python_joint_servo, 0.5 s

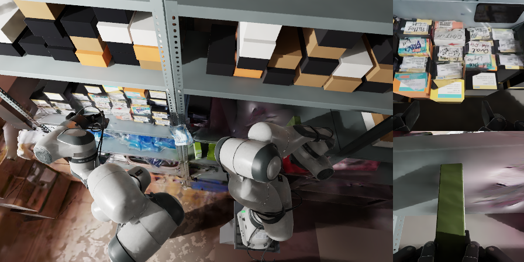R joints 87 42 -117 -167 124 120 59, 422 -516 505, 85 -3 -53, 5 100 2, 34. L joints 50 -58 -1 -168 -67 134 -92, 348 522 685, 85 0 -52, 0 100 0, 89. Camera -181 19 1520, 49 2 -87, 7 -100 2
right.servo_j([1.523, 0.741, -2.050, -2.916, 2.165, 2.101, 1.036])
right.gripper.move(0.034)
left.servo_j([0.874, -1.004, -0.022, -2.929, -1.164, 2.345, -1.609])
left.gripper.move(0.089)

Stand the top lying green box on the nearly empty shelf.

right.servo_j([1.478, 0.689, -1.984, -2.886, 2.218, 2.134, 0.993])
right.gripper.move(0.005)
